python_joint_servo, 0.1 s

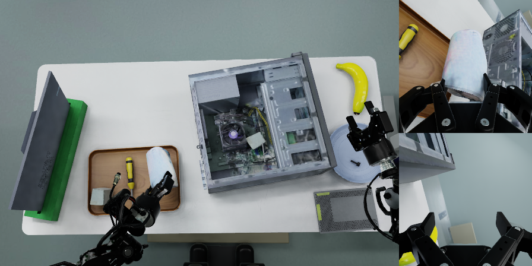R joints 37 -41 21 48 -1 26 29, 550 -370 198, 95 30 -10, 17 -24 95, 88. L joints -16 44 -37 -122 64 21 44, 359 195 129, 70 -23 -68, 36 -71 61, 61. Camera 211 45 1252, 25 3 -97, 0 -100 -3
right.servo_j([0.650, -0.723, 0.365, 0.832, -0.013, 0.448, 0.506])
right.gripper.move(0.088)
left.servo_j([-0.273, 0.775, -0.647, -2.123, 1.113, 0.360, 0.768])
left.gripper.move(0.061)

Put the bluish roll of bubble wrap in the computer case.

left.servo_j([-0.284, 0.779, -0.646, -2.127, 1.107, 0.364, 0.769])
left.gripper.move(0.046)
